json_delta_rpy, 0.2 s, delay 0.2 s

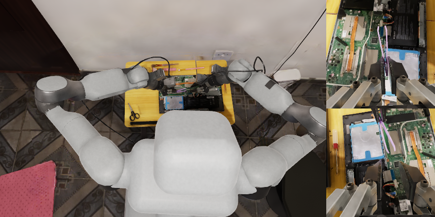R 447 -74 116, 3 57 -82, 100 -6 -1, 26. L 438 12 97, 12 -56 -82, -97 -23 1, 5. Camera -36 53 1285, 30 1 -95, 5 -100 0

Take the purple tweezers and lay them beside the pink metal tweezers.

{"right": {"position": {"x": -0.4, "y": 3.3, "z": 0.1}, "rotation": {"roll": 0.1, "pitch": 0.0, "yaw": 1.1}}, "left": {"position": {"x": 0.7, "y": -1.6, "z": 0.1}, "rotation": {"roll": 0.2, "pitch": -0.2, "yaw": -1.1}, "grip": 0.00}}
